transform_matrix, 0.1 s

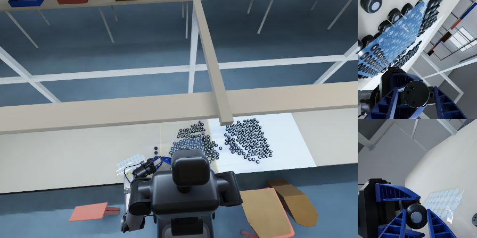R 272 132 132, 28 95 10, 65 -11 -75, 25. L 268 151 136, 55 -77 -32, 69 21 69, 42. Camera -95 21 1420, 49 -3 -87, -8 -100 -1
right matrix: 0.703 0.654 0.280 0.272 -0.276 -0.111 0.955 0.132 0.655 -0.749 0.102 0.132; gripper: 0.025
left matrix: 0.464 0.691 0.555 0.268 0.601 0.215 -0.770 0.151 -0.651 0.691 -0.315 0.136; gripper: 0.042

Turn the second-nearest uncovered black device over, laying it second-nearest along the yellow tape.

right matrix: 0.703 0.653 0.281 0.272 -0.276 -0.113 0.954 0.132 0.655 -0.749 0.100 0.132; gripper: 0.014
left matrix: 0.465 0.690 0.555 0.269 0.597 0.219 -0.772 0.148 -0.654 0.690 -0.309 0.137; gripper: 0.017
